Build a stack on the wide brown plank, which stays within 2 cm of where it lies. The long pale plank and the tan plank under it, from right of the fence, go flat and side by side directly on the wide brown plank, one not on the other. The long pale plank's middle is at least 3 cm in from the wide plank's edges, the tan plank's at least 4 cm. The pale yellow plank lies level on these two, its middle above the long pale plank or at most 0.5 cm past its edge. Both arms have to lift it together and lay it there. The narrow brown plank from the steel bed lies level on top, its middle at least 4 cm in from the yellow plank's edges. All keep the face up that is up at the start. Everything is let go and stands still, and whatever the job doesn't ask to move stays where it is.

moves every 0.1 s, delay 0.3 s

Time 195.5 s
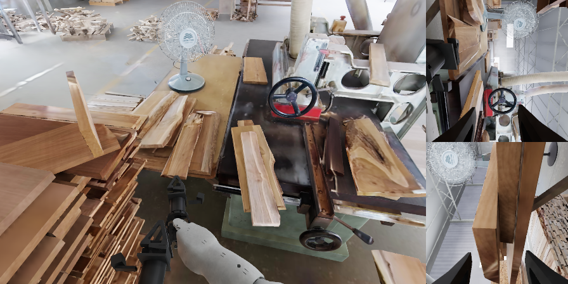C542 R466678385488497599496600503051e545646257 L467642319502501600501400501041e450646157 E484542

R500501489e508502497
R503501492
R504499494
R502498493
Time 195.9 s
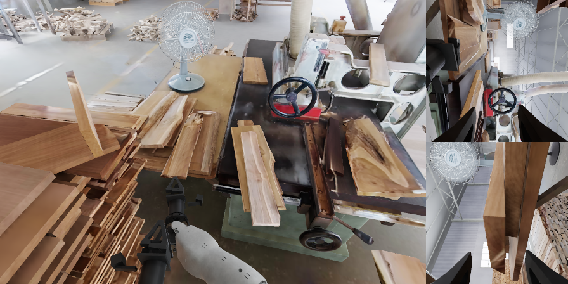C542 R465677381487496599496600503051e547647256 L467642319502501600501400501041e450646157 E484542

R501499494
R500500496
hold
hold
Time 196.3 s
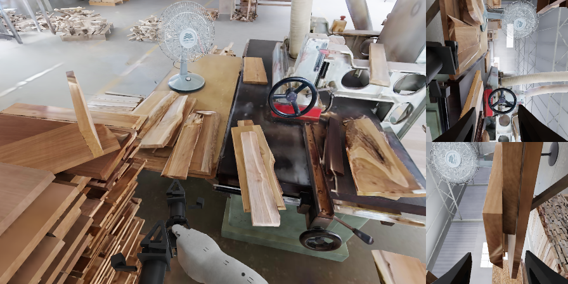C542 R466677379488496599496600504051e548648254 L467642319502501600501400501041e450646157 E484542

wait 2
R510495489
R520491479499499499500
R528491472500498499500
R522501482
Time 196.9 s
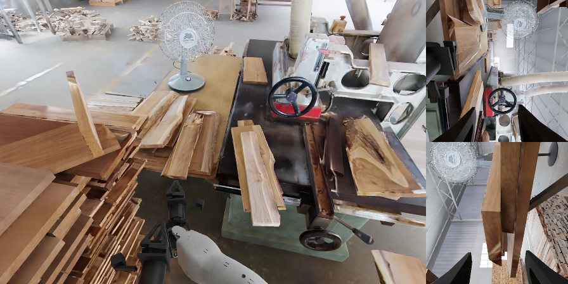C542 R467675377488496599496600503051e553650251 L467642319502501600501400501041e450646157 E484542

R522500483499499499500e520506476
R522494479e522506470
R523485471500498501500
R513497479
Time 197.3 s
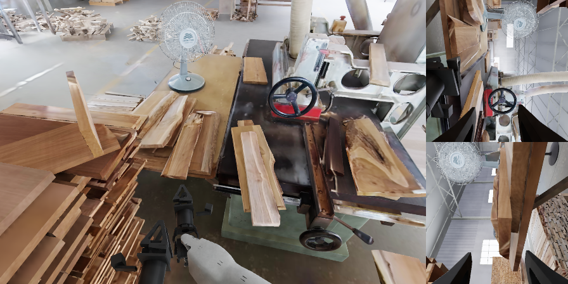C542 R477674370487498599498600502051e564653244 L467642319502501600501400501041e450646157 E484542

R520499483500498499500e517503474
R524494480500498499500e518502468
R526488472500498500500
R511498477498497500500
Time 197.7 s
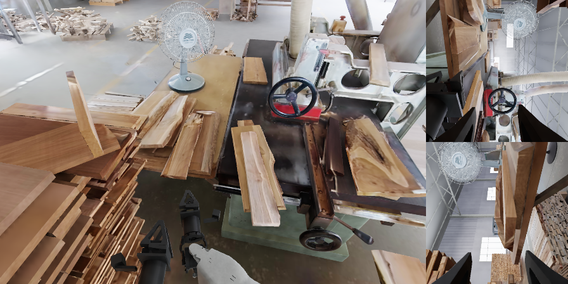C542 R482672363484498599499600501051e571655235 L467642319502501600501400501041e450646157 E484542

R516499481e514499474
R522493480499498500500e515498469
R527487473500498501500
R512497477
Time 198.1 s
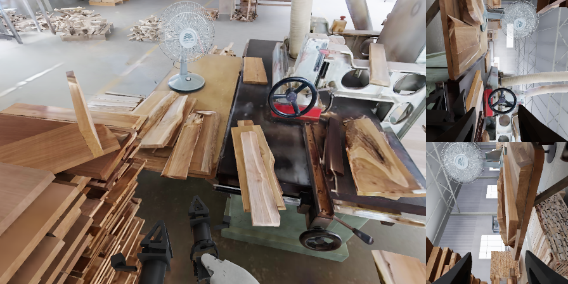C542 R492668354482498598499600501051e580655224 L467642319502501600501400501041e450646157 E484542

R516499480499498499500
R521494480e518494473
R526487475500498500500e522492466
R518498481
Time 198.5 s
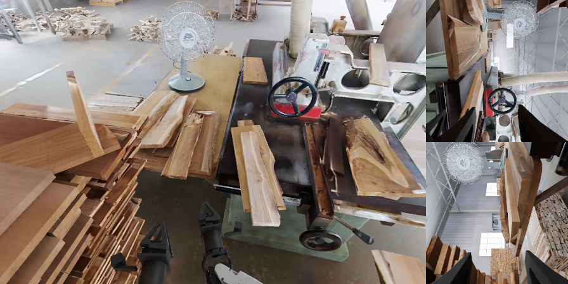C542 R498665346479499598498600501051e587654214 L467642319502501600501400501041e450646157 E484542

R518502482499498499500
R525499483
R532496480500498499500
R537504481
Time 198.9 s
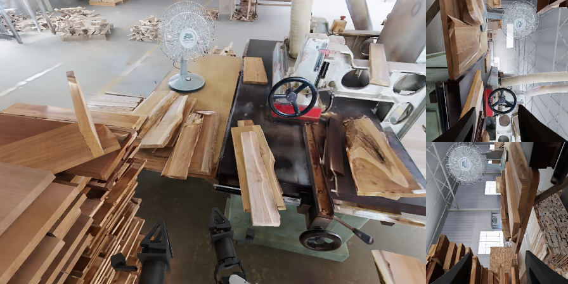C542 R506662338478499597499600501051e595652206 L467642319502501600501400501041e450646157 E484542

R536506483e526486474
R536506485e522485474
R536507486
R534509486
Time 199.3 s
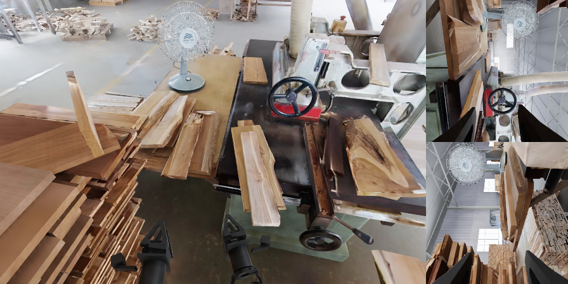C542 R519663333476499597500600501051e604649200 L467642319502501600501400501041e450646157 E484542

R536510489
R524506494
R521505494
R522503494
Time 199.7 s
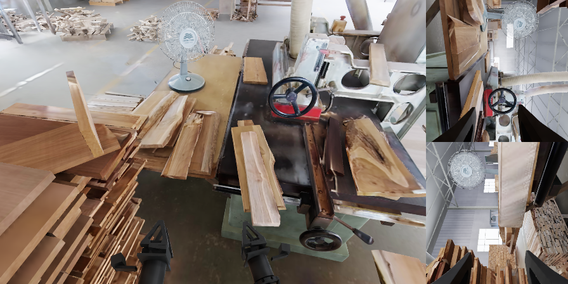C542 R533666328477499597500600501051e612644193 L467642319502501600501400501041e450646157 E484542

R526502494e510489486
R521505494e508490487
R516503496
R512501498
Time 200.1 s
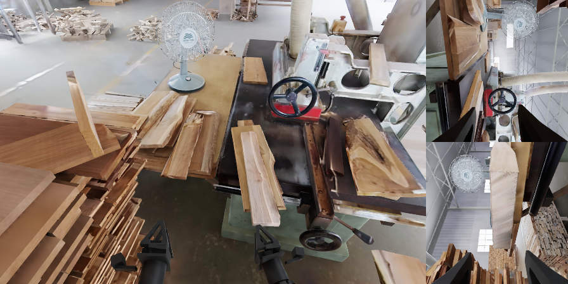C542 R542667327476499597500600501051e617641190 L467642319502501600501400501041e450646157 E484542

R511498499
R511498500
R508499499
R507500499
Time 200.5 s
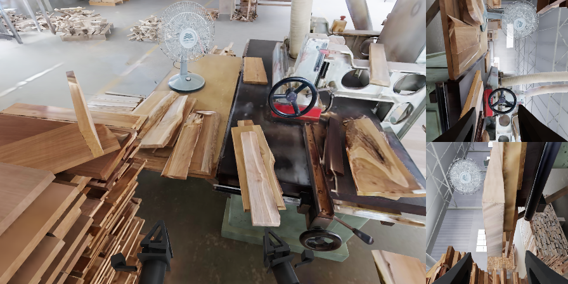C542 R548668326477500597500600500051e620638187 L467642319502501600501400501041e450646157 E484542

R508499500
R509499500
R506499499
R503499499
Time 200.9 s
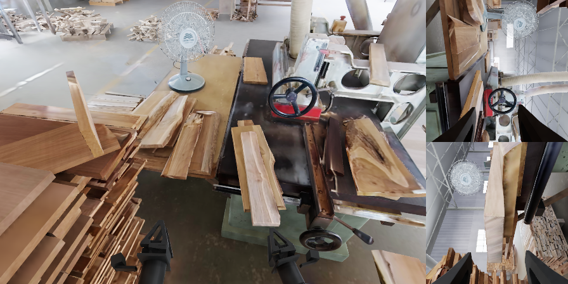C542 R551668326477500597500600500051e622637187 L467642319502501600501400501041e450646157 E484542

hold
R500498500
hold
hold
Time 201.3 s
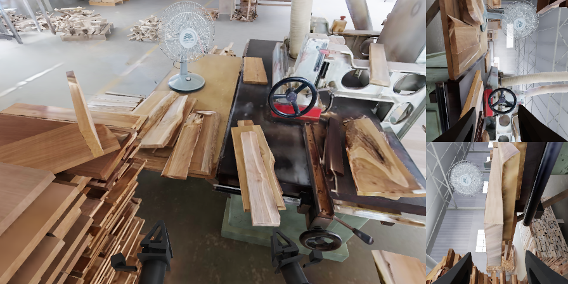C542 R552669325476500597500600500051e623636187 L467642319502501600501400501041e450646157 E484542

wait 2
R497497510
R494495520
R492494527
R491494530
R492497526
R493498522
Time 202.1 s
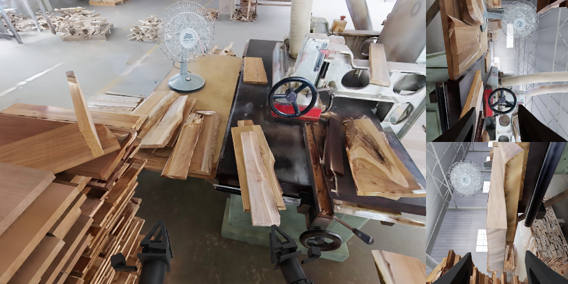C542 R550667331476499597500600501051e622638190 L467642319502501600501400501041e450646157 E484542

R493499517
R495500510e490505505
R496500508e491504503
R496500508
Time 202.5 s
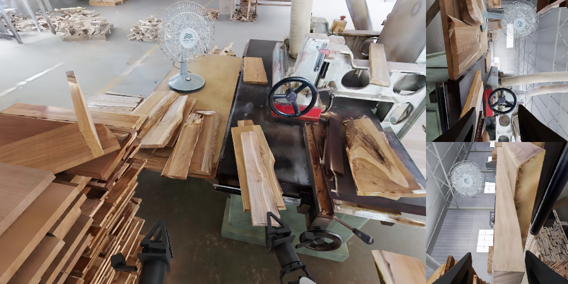C542 R549666339476499597501600501051e619642197 L467642319502501600501400501041e450646157 E484542

R498501509
R497498510
R497498509
R497499509
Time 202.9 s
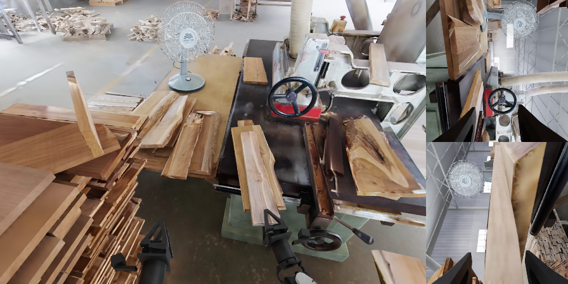C542 R547667342476499597500600501051e617644199 L467642319502501600501400501041e450646157 E484542

R497499507
R498499505500500500460
R498500502500500500460
R498501501499500500462
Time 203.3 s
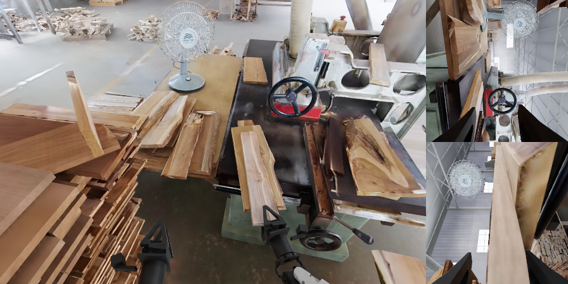C542 R547666345476499597500600501045e616645201 L467642319502501600501400501041e450646157 E484542

R498497501501500501481
R499498501500500500481
R499498501500500500482
R499498501
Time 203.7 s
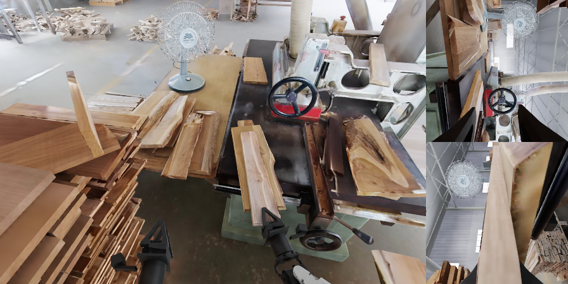C542 R547668345476500597500600500020e616645201 L467642319502501600501400501041e450646157 E484542

R500498501
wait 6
R500488500502500500490
R500477500504500500490
R499469499505499500490
R499464499508499500490
R501469500508500500490e500498497
R501475502507500500490e498499498
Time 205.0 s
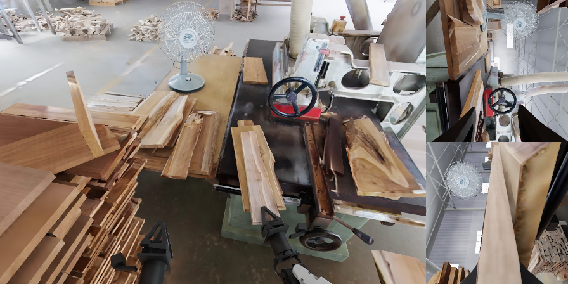C542 R546665345476502597500600498020e616645201 L467642319502501600501400501041e450646157 E484542

R501481502506500501490
R500484500505500501490
R500484500506500500490
R500484500506500500490
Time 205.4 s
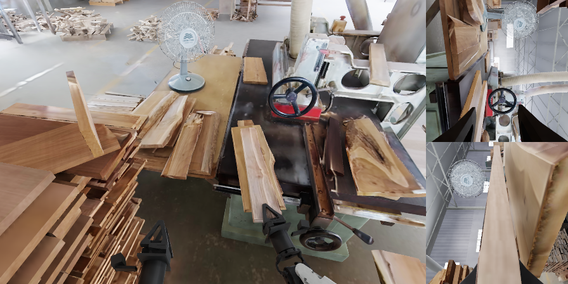C542 R547661345476500597500600500020e617644201 L467642319502501600501400501041e450646157 E484542

R500486501505500500490
R500490501
R501495501
R500497501
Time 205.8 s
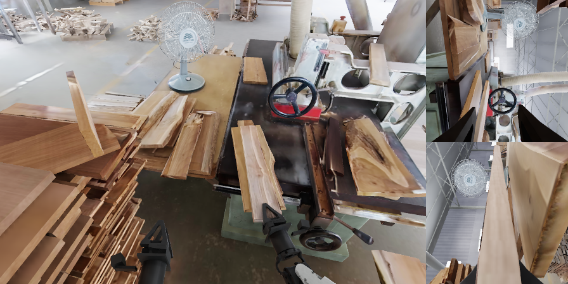C542 R546659345476496597500600504020e617644200 L467642319502501600501400501041e450646157 E484542

R500497501
R500497500
R500498500
R500498500
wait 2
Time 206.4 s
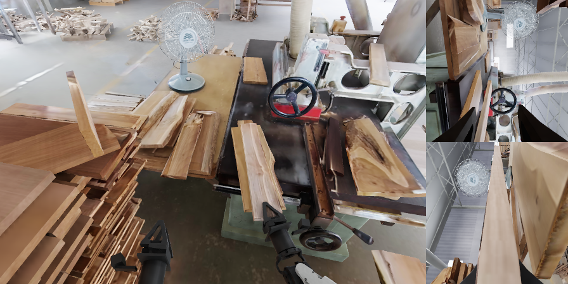C542 R546658345476495597500600505020e616644201 L467642319502501600501400501041e450646157 E484542

hold
R487499507
R473499514500502500490
R464498519
R473498514
R475499513499501501490
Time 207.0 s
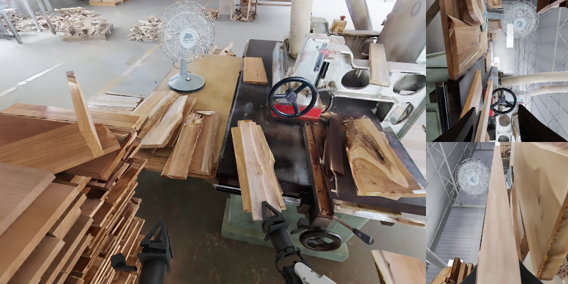C542 R541658348477495597501600505020e613646203 L467642319502501600501400501041e450646157 E484542

R475501516499503500490
R468502519498503500490e463511517
R473498513e470508511
R471497511500501501490
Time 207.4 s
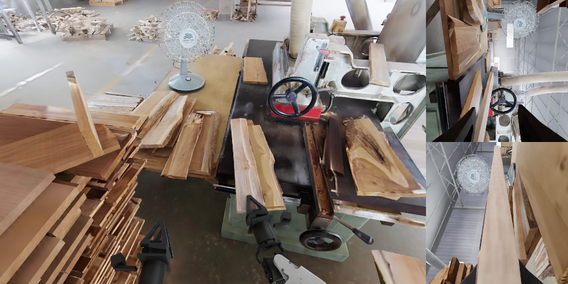C542 R532658353479496598501600504020e604650209 L467642319502501600501400501041e450646157 E484542

R468500513
R466503518499502500490
R475499514
R473496513500502501490
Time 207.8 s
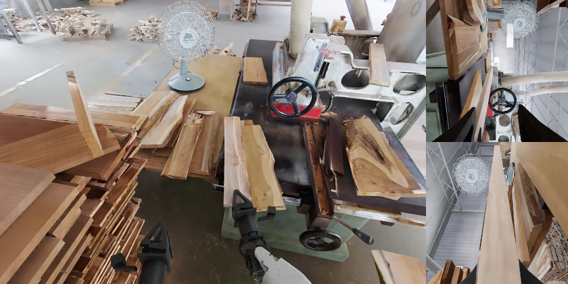C542 R519658359480497598501600504020e592654215 L467642319502501600501400501041e450646157 E484542

R468499514
R465502518498502500490
R473499513e471500512
R474498514e472499514
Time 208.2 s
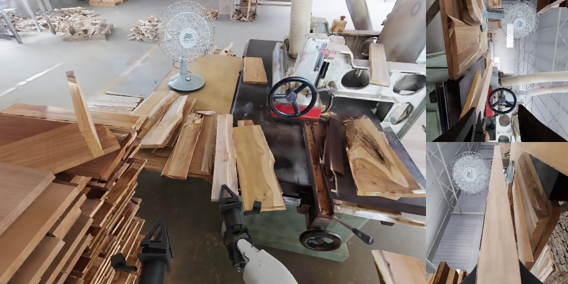C542 R510659365483497599500600503020e582655222 L467642319502501600501400501041e450646157 E484542

R472502518500501500490
R471507523
R473507527499501500490
R478506530
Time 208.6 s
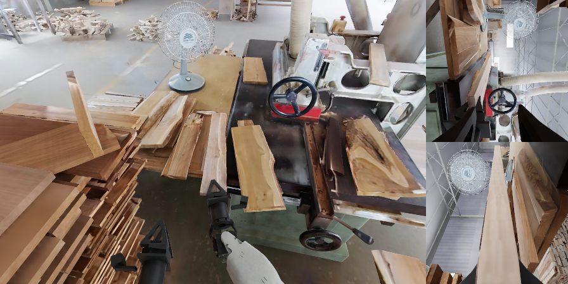C542 R500660371485498599500600502020e571655229 L467642319502501600501400501041e450646157 E484542

R483506525
R488510526e490494530
R490512528e492493531
R492511526
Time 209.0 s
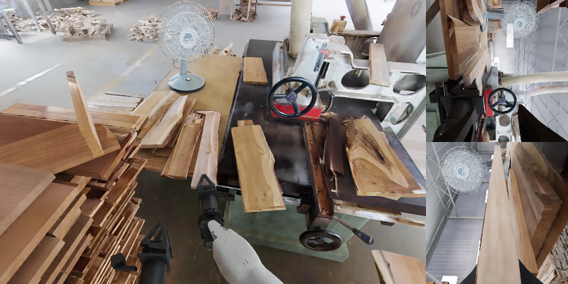C542 R493663381486498599500600502020e563654239 L467642319502501600501400501041e450646157 E484542

R494511517499500500490
R495513509
R494514504e499497510
R490513501e501497510
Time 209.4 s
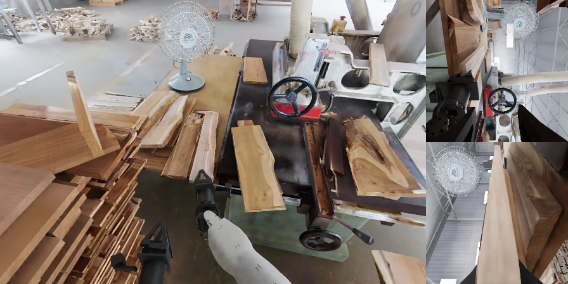C542 R493668390487498599500600502020e560653246 L467642319502501600501400501041e450646157 E484542

R489508500499499499490
R492503502
R494501502
R496503501
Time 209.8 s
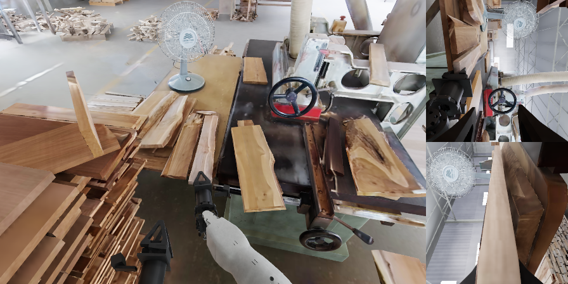C542 R490673390486500599499600500020e559652249 L467642319502501600501400501041e450646157 E484542

R495505499e503498506
R495507499e504498507
R495507500
R498505500
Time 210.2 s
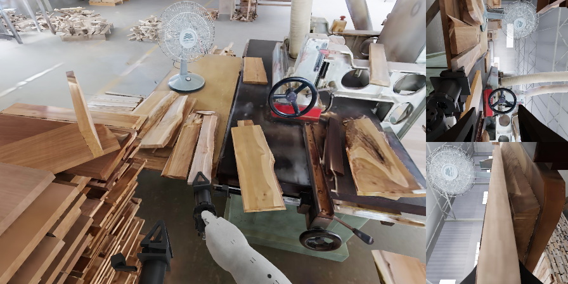C542 R489675391487500599499600500020e558651251 L467642319502501600501400501041e450646157 E484542

R498503499
R498503499
R498503499
R498503499
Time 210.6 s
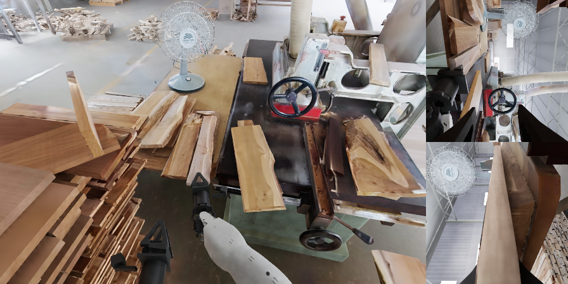C542 R488676391488499599499600501020e559651252 L467642319502501600501400501041e450646157 E484542

R498503499
R499502500
R500502499
R500502499
hold
R500502499
hold
R500501499500499500534
R500501499500499500534
R500502499499500500529
R502507499497501500509
R501506499
R501504498
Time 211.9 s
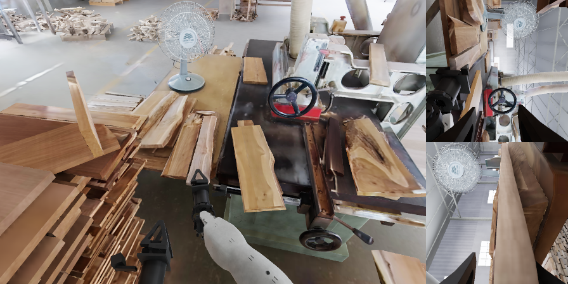C542 R488674391486496599500600504051e559651252 L467642319502501600501400501041e450646157 E484542

R501502499
R501502485
R500501472
R500503461
R502507460
R507504461
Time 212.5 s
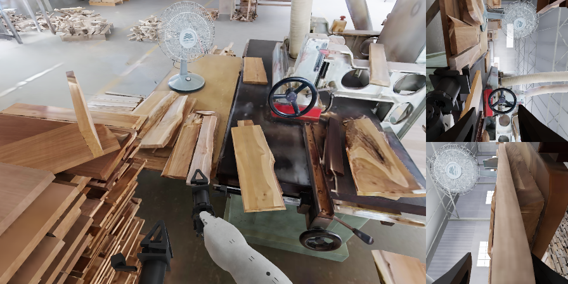C542 R487673386486497599499600503051e561652248 L467642319502501600501400501041e450646157 E484542

R509500462500499499500
R508499474
R514498477500497499500
R519494475499495500500
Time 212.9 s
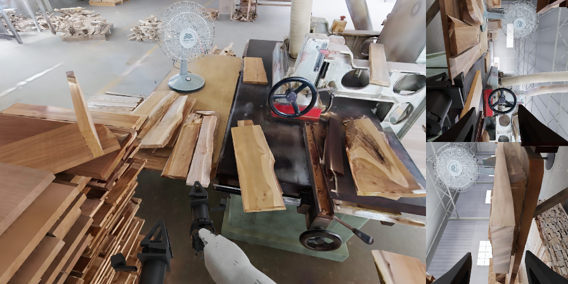C542 R488674371485497599499600503051e567654237 L467642319502501600501400501041e450646157 E484542

R522490472501494500500
R524496469500494499500e535499470
R522498469499494499500e532497470
R519497470499494499500
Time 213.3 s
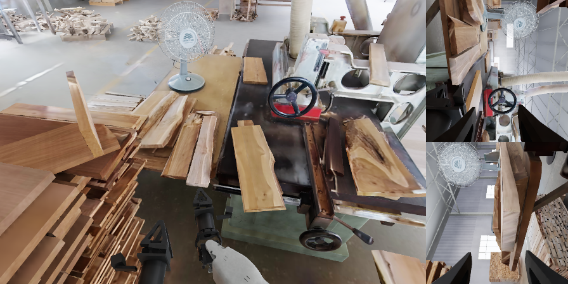C542 R494670363480496598498600503051e576655230 L467642319502501600501400501041e450646157 E484542

R513497481500496499500
R512496486500497499500
R510495487500497500500
R509494486501497500500
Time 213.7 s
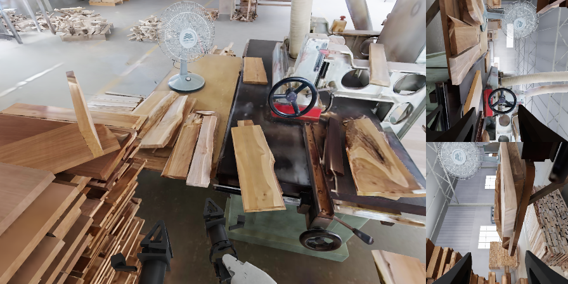C542 R501670353473498596500600502051e588655220 L467642319502501600501400501041e450646157 E484542

R508499487500497500500
R508499490
R506499492e506497490
R505497493500499500500e504497491
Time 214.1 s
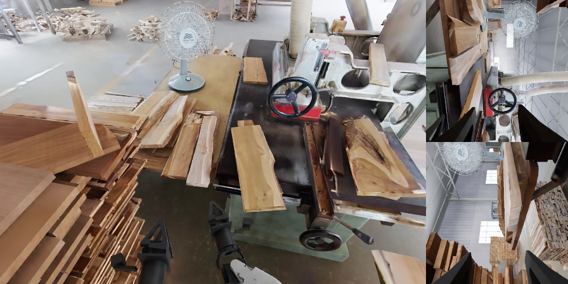C542 R503669348469498595499600502051e593654217 L467642319502501600501400501041e450646157 E484542

R505497493
R504497492500498500500
R504498494
R504499497
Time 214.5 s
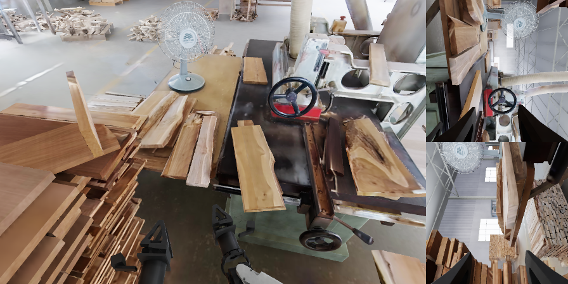C542 R505668345468498595499600502051e596653215 L467642319502501600501400501041e450646157 E484542

R502500499
hold
hold
hold
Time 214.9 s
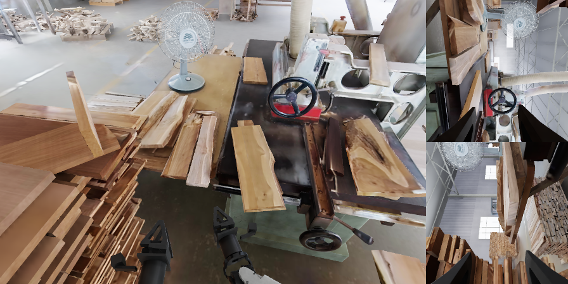C542 R506668344467498594499600502051e597653213 L467642319502501600501400501041e450646157 E484542

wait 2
B496498494
B493496489
B490494484
B489493482
B488493481
B488493481
B488493481
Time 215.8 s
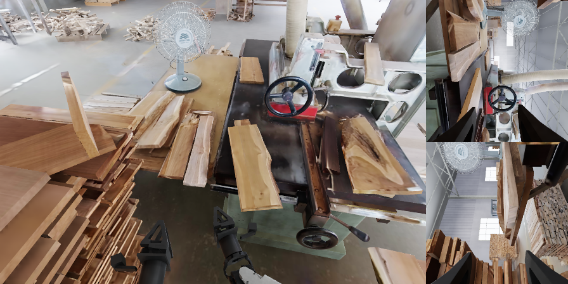C542 R504667344468498595499600502051e594652213 L465641320503501600501400501041e446646158 E484542

B488493481
B488493481
B488493481
B487493481
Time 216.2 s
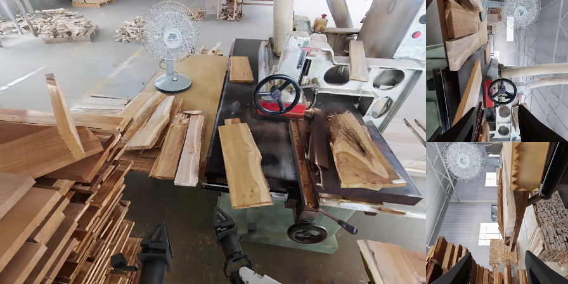C543 R504668344469498595499600502051e592653212 L465642320504501600501400501041e444646158 E484542

B487493481
B487493481
B488493481
B488493481
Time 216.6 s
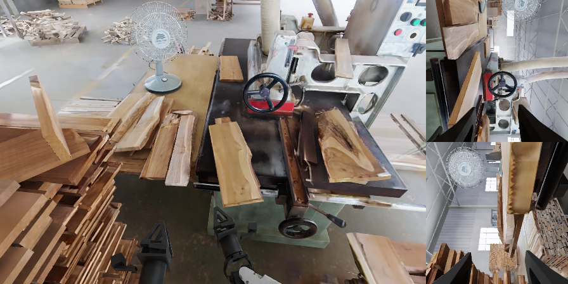C542 R507666346465498594499600502051e600651217 L469640321501501600501400501041e454644159 E484542

B488493482
B488493481
B488493481
B488493481
